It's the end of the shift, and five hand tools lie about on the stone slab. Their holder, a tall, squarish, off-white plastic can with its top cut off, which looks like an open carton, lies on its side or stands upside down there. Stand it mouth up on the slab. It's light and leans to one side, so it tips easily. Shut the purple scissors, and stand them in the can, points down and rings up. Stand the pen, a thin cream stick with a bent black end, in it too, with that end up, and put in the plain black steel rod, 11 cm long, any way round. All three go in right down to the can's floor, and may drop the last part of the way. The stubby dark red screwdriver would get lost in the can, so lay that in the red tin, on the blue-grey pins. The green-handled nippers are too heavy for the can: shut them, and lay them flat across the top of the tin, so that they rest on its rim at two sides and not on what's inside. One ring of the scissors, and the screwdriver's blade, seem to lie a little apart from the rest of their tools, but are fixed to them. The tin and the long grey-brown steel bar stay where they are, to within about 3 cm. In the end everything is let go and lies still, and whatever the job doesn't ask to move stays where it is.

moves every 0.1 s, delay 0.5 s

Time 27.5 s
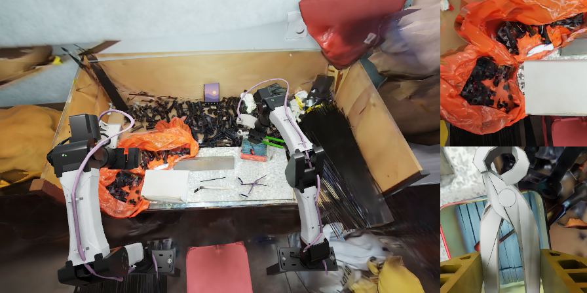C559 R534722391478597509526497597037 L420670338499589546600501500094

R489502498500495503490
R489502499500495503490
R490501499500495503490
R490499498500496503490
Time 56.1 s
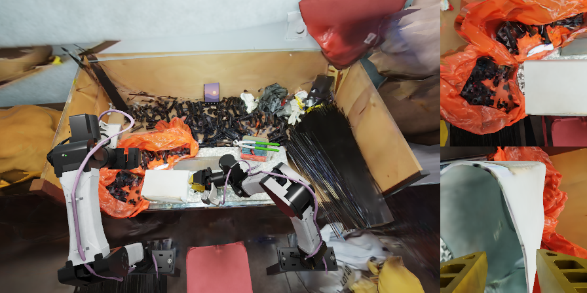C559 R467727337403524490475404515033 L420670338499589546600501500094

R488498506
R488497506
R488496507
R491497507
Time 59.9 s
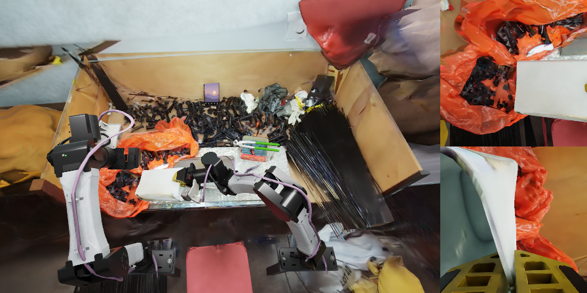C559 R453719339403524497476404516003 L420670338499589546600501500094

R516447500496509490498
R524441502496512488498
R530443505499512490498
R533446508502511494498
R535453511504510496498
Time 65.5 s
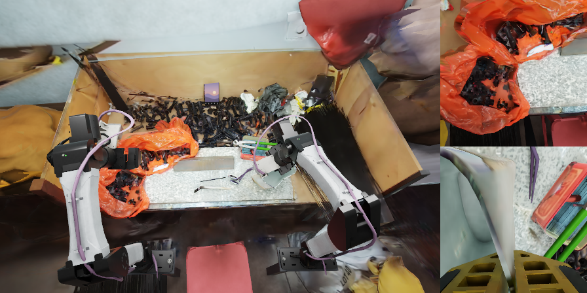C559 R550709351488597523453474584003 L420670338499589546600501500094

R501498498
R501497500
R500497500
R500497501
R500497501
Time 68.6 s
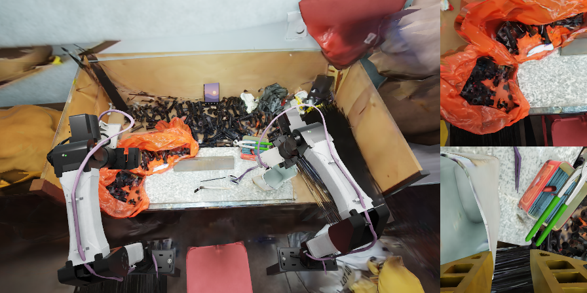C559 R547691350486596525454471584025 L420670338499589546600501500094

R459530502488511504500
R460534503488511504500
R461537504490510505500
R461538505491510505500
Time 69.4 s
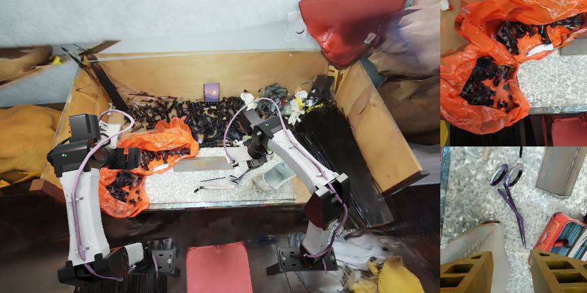C559 R523706351484599506469490595025 L420670338499589546600501500094

R477522502495505504500
R479522501495504503500
R481520499495503503500
R484517499495503502500
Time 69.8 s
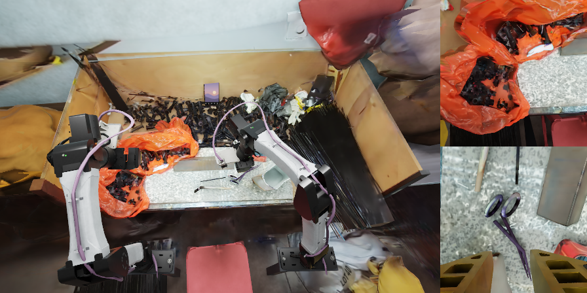C559 R515715352482598501476494597025 L420670338499589546600501500094

R485516499495502502500
R486515499496502502500
R487517498495502502500
R487517497495502502500
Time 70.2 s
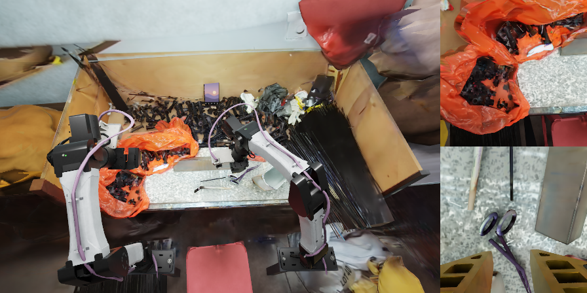C559 R511719353480598500479496598025 L420670338499589546600501500094

R489516497495501501500
R490513497496501501500
R492511497497500501500
R493510496497500501500
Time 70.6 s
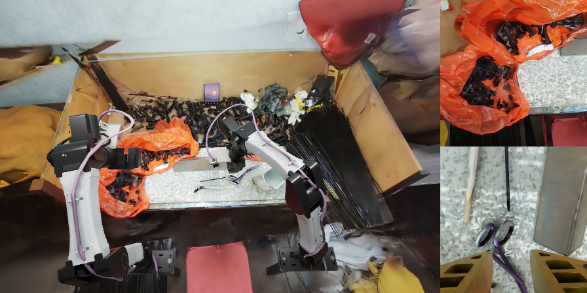C559 R509721354479598499481497598025 L420670338499589546600501500094

R493510496497500501500
R494510495496500501500
R495509496497500501500
R497508497
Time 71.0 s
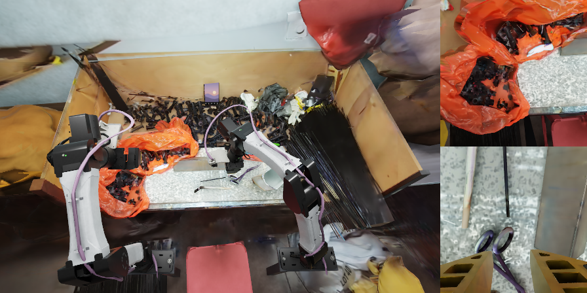C559 R507723354479598498482498598025 L420670338499589546600501500094

R499504498
R500503498
R502503498
R502502498
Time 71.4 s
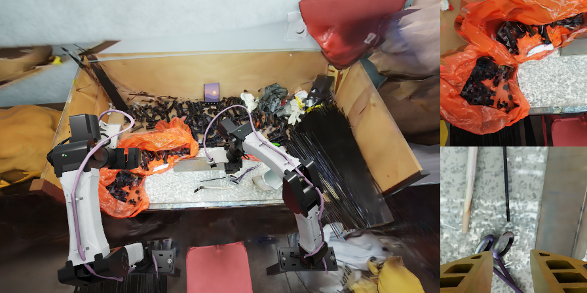C559 R506724354478597497482499598025 L420670338499589546600501500094

R502501499
hold
hold
R498515499
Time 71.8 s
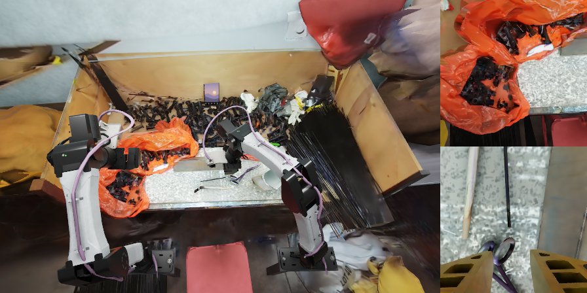C559 R505725354477597496482500598025 L420670338499589546600501500094

R494528499
R493530499
R490529501
R490524504
R491521505
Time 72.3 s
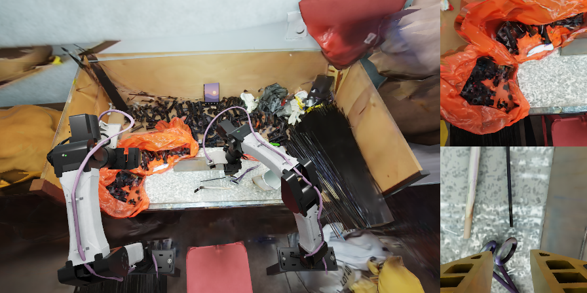C559 R506726353477597496482500598025 L420670338499589546600501500094

R493516505
R494514505
R495512504
R496511503
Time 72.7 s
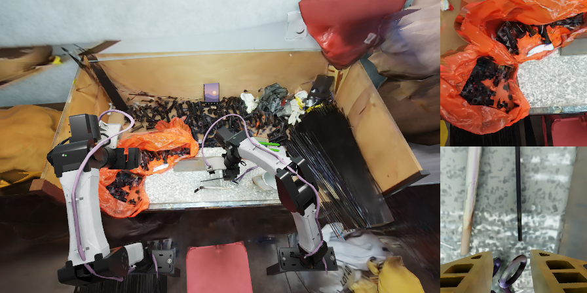C559 R504736351479597494482502598025 L420670338499589546600501500094

R497508502
R498508502
R498508502
R498510502
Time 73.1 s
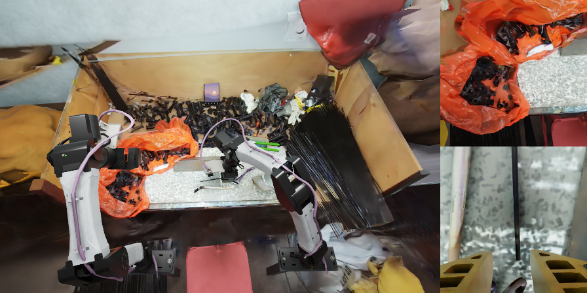C559 R503741352478597495482501598025 L420670338499589546600501500094

R498511501
R498508501
R499505501
R499505501
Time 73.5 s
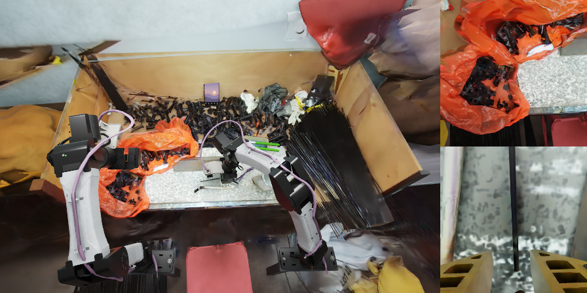C559 R502743352477597495482500598025 L420670338499589546600501500094

R499505501
R499505501
R499505501
R499505501
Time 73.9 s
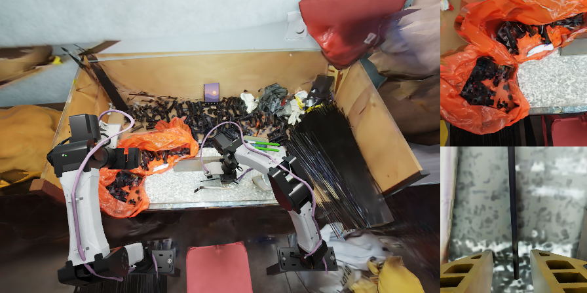C559 R502745352477597495482501598025 L420670338499589546600501500094

R499505501
R499505501
R499505500
R500505500
R500505500
R500505500
R500505500
R500505500500500499475
R500505500500500499475
R502505498499500498490
R503504498
R503504498
R503504498
R503504498
R503504498
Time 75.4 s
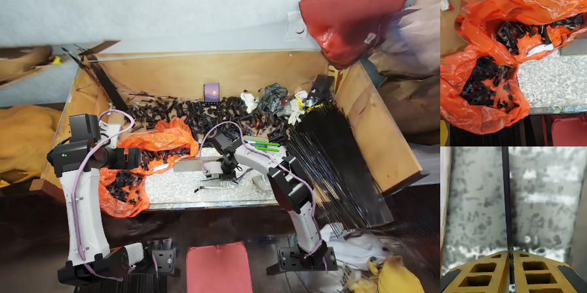C559 R501745353476597497482499598003 L420670338499589546600501500094

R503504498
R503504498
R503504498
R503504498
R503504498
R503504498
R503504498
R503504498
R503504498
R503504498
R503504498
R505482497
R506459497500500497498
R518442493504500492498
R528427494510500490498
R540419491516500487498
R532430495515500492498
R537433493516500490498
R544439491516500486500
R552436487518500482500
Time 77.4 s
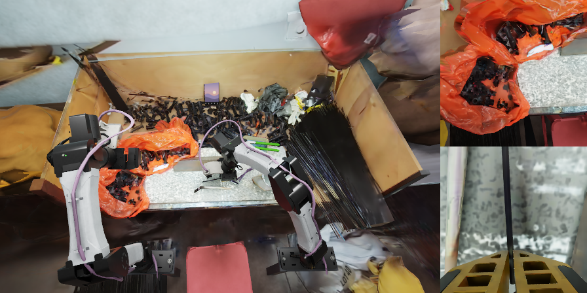C559 R504739350484599496482501598003 L420670338499589546600501500094

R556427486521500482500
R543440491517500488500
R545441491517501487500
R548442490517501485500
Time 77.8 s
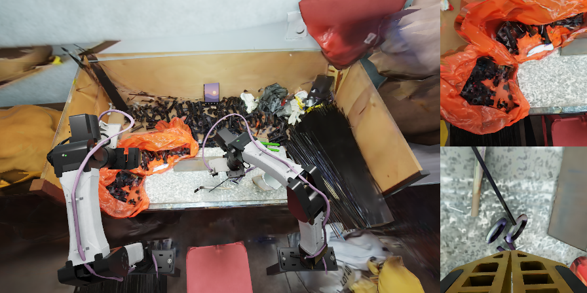C559 R513723348495599509481490598000 L420670338499589546600501500094

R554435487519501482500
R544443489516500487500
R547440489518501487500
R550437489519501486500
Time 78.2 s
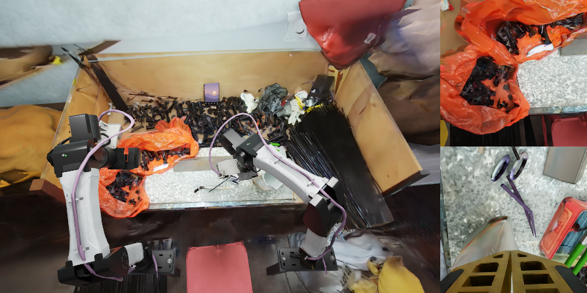C559 R525707345508597525478478595000 L420670338499589546600501500094

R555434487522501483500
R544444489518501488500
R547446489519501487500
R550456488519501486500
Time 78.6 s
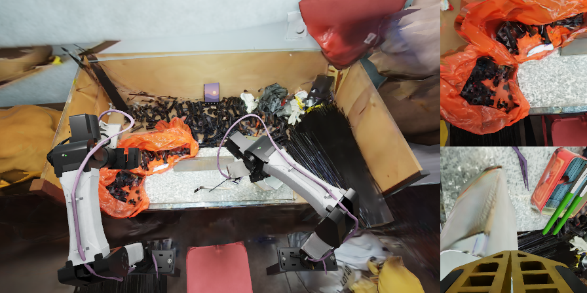C559 R536695342522590536473470591000 L420670338499589546600501500094

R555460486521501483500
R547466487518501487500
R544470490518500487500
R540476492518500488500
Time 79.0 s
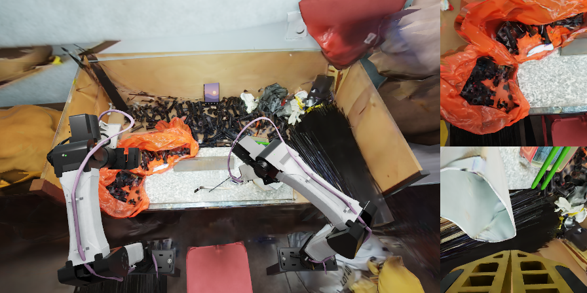C559 R547683339534580549468461586000 L420670338499589546600501500094

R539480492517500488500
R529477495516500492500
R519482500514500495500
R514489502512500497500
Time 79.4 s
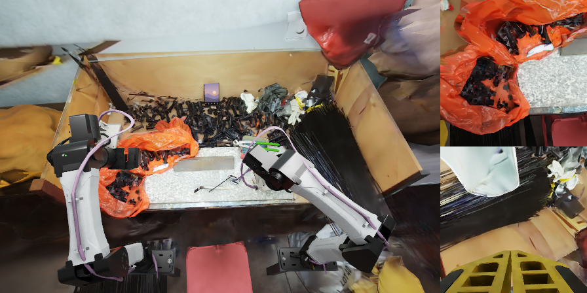C559 R559678336544568559462454581000 L420670338499589546600501500094

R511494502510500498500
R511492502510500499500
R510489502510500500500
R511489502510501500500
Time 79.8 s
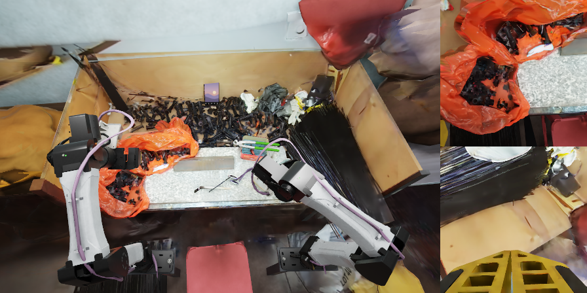C559 R567677334550557565457452576000 L420670338499589546600501500094

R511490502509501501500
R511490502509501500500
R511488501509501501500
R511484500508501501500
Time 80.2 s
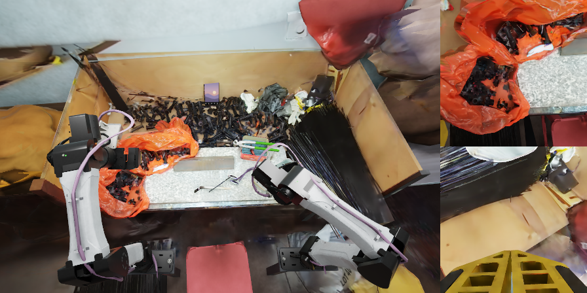C559 R567681334552554566454452575000 L420670338499589546600501500094

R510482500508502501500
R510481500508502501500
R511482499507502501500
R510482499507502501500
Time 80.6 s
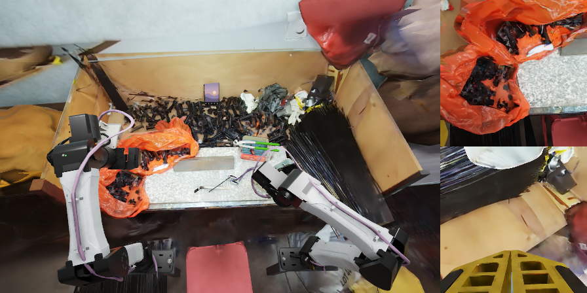C559 R567684335551553568453451574000 L420670338499589546600501500094

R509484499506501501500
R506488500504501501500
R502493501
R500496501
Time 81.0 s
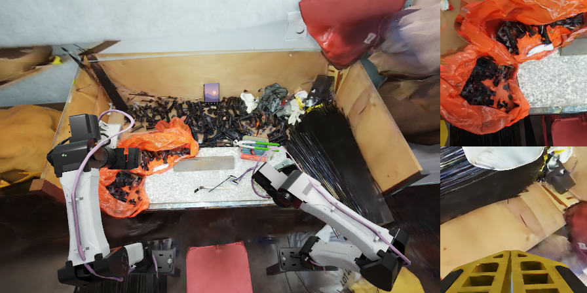C559 R568684335551552568453450573000 L420670338499589546600501500094

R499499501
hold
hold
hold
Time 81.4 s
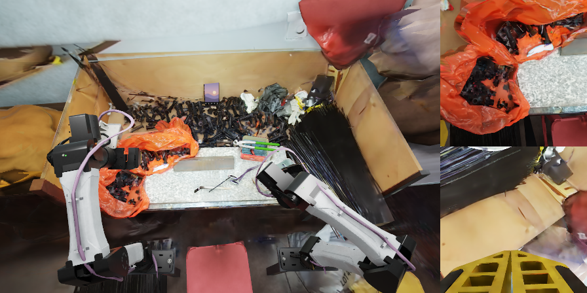C559 R570680334552549570455446571000 L420670338499589546600501500094

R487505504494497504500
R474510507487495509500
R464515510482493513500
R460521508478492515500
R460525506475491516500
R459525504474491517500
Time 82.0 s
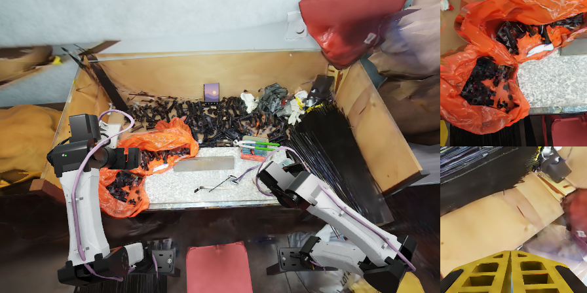C559 R570679335552549571454446571000 L420670338499589546600501500094

R458527503474490517500
R456528502474490517500
R456531501473489517500
R455532501473489517500
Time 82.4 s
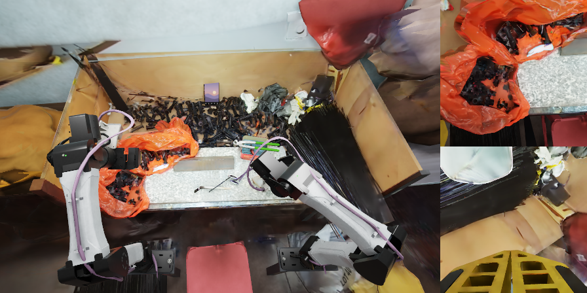C559 R559681340541565564457452576000 L420670338499589546600501500094

R455534500473489518514
R454535499474489518507
R465526496480492514500
R465526496481492515500
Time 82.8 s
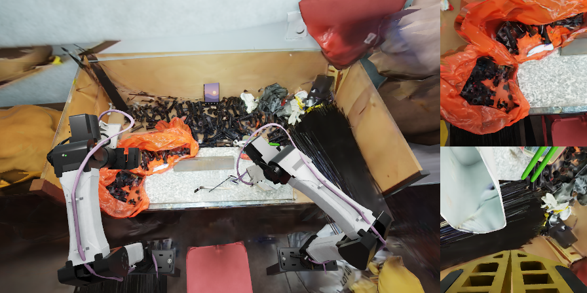C559 R547687344526582551457462582000 L420670338499589546600501500094

R463527498481492516500
R468523499483493514500
R465528500482493514507
R463530499481493515507
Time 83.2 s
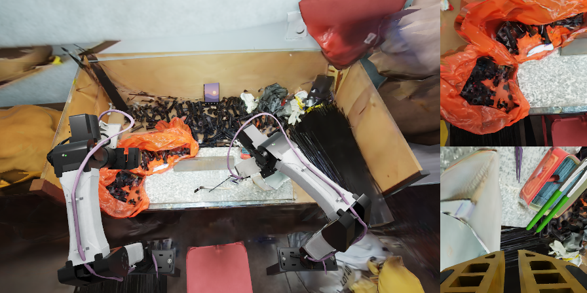C559 R536697346512594533455476586005 L420670338499589546600501500094

R466526499483494514505
R465528499482493515505
R466526497483493515505
R466524498483494515500
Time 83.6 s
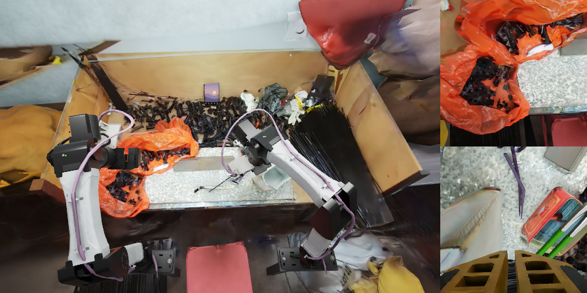C559 R529703348502598519452484586007 L420670338499589546600501500094

R474518495487495512500
R477515494488496511505
R480512493488496510505
R480513494488496509500
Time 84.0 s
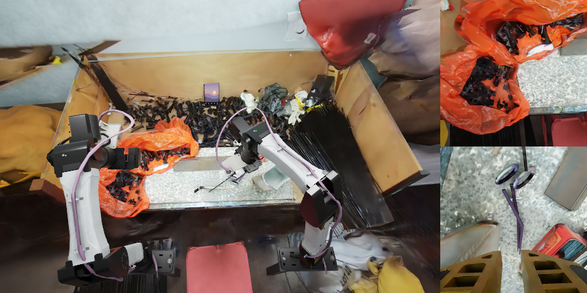C559 R521712350491599505449491586015 L420670338499589546600501500094

R482514494488497508500
R485514491488497507500
R487511491489498507500
R487509491490498507500
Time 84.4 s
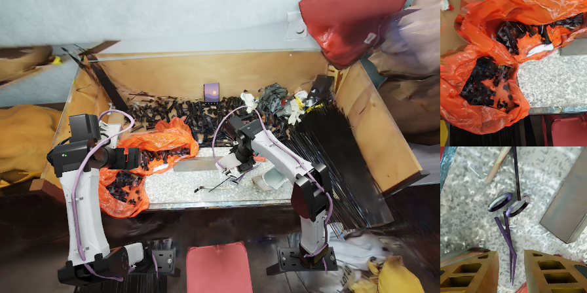C559 R515716351484599497446494584020 L420670338499589546600501500094

R488509491490498506500
R488509491490498506500
R490508490490499505500
R493507489491499504500
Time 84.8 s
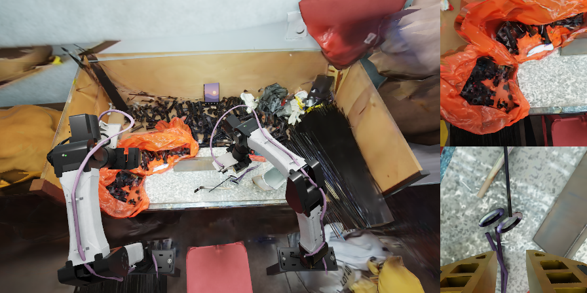C559 R512720352480598492445496583020 L420670338499589546600501500094

R495505489492499503500
R495504489492500503500
R496504489492500503500
R496504488492500503500
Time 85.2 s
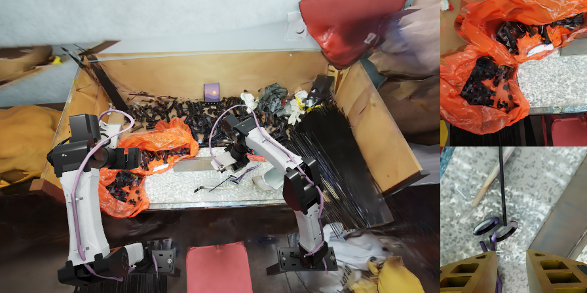C559 R510721353477597489443496582020 L420670338499589546600501500094

R497504489493500502500
R498503492495500502500
R499502494496500501500
R500502497
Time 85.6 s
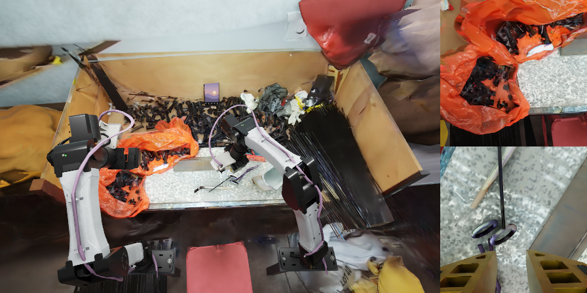C559 R509721352477596488443497582020 L420670338499589546600501500094

R501502498
R501502500
hold
hold
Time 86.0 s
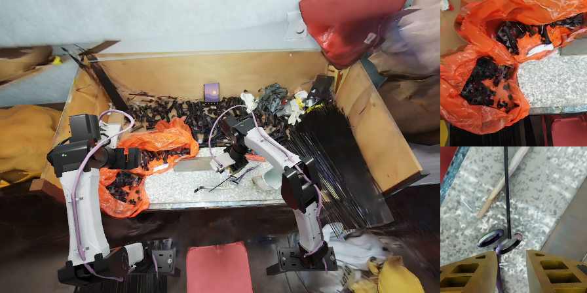C559 R508722350474595483443500582020 L420670338499589546600501500094

hold
R497514499
R494527497
R494526497
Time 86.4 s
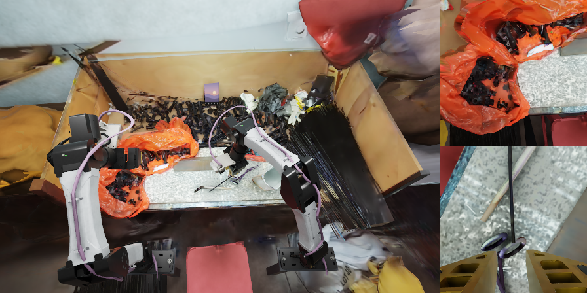C559 R508722350474595481443501582020 L420670338499589546600501500094

R491526500
R487523502504500502500
R486524500504500501500
R487520500503500501500
R488517501503501501500
R490514502503501501500
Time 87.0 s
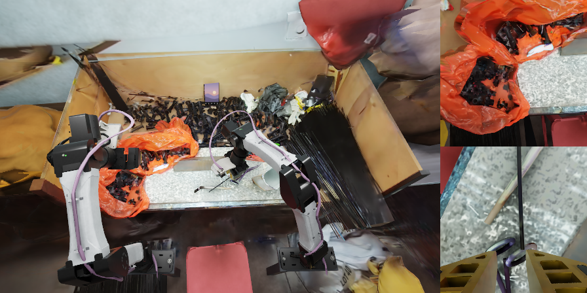C559 R509730348476595479443504582020 L420670338499589546600501500094

R492513501
R492511501
R492511500
R492511499
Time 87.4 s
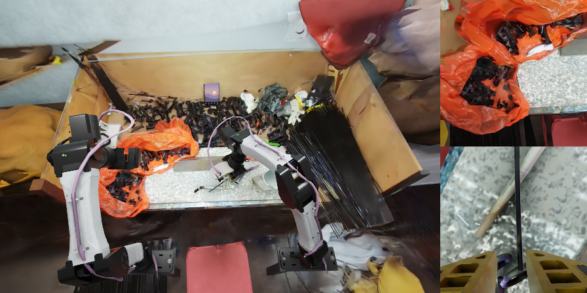C559 R507736347475595480443503582020 L420670338499589546600501500094

R492511498
R493511498
R493508499
R494506500
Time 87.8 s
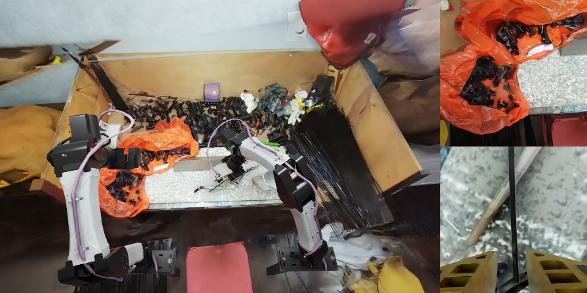C559 R506739348475595481443502582020 L420670338499589546600501500094

R494504500
R495503499
R495503499
R495503498
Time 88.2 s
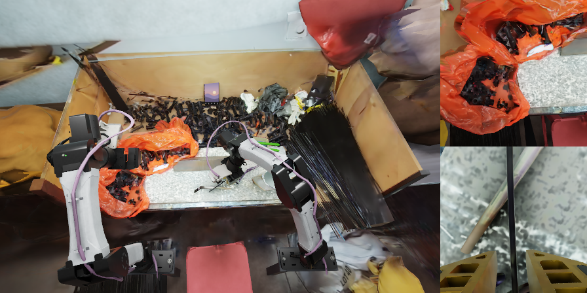C559 R506741347475595481443502582020 L420670338499589546600501500094

R496503499
R498502500
hold
R501501501
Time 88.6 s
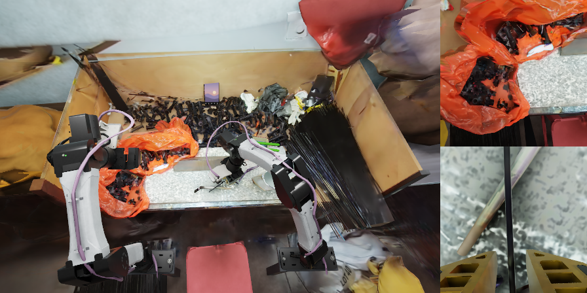C559 R505741348474595481443501582020 L420670338499589546600501500094

hold
hold
R501500500500500500480
R501499500500500500480
